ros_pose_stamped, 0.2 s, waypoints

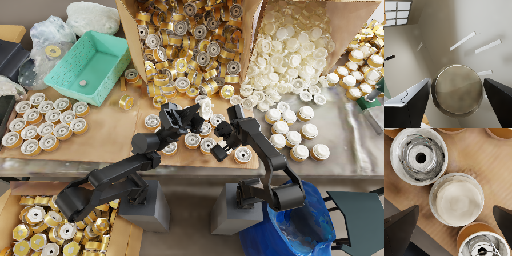R 208 -139 58, 16 15 -98, 68 -74 0, 83. L 171 -18 390, 33 -73 60, -38 48 79, 57. Camera -196 4 940, 48 1 -88, 4 -100 1
right_pose: {position: {x: 0.2078, y: -0.1392, z: 0.0583}, orientation: {x: -0.926, y: -0.361, z: -0.103, w: 0.042}}
right_gripper: {position: 0.0831}
left_pose: {position: {x: 0.1710, y: -0.0177, z: 0.3897}, orientation: {x: 0.442, y: 0.061, z: 0.255, w: 0.858}}
left_gripper: {position: 0.0574}

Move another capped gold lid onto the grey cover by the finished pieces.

right_pose: {position: {x: 0.2125, y: -0.1352, z: 0.0306}, orientation: {x: -0.928, y: -0.356, z: -0.103, w: 0.042}}
right_gripper: {position: 0.0834}
left_pose: {position: {x: 0.1710, y: -0.0177, z: 0.3899}, orientation: {x: 0.442, y: 0.061, z: 0.255, w: 0.858}}
left_gripper: {position: 0.0530}
